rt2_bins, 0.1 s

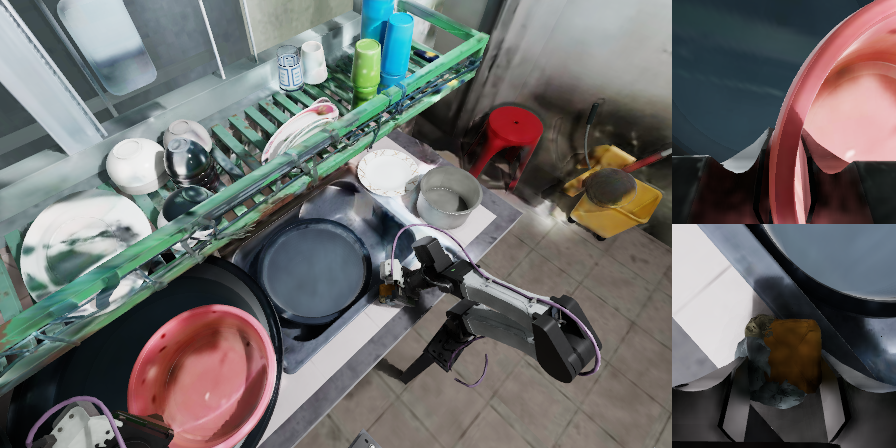R 204 -184 23, 56 51 -65, 69 -72 3, 51. L 322 392 285, 75 -9 -66, 10 -97 24, 19. Camera 72 188 966, 37 -39 -84, -73 -68 0

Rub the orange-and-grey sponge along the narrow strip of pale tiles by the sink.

0 129 117 130 127 125 123 226 128 128 128 128 128 128 255
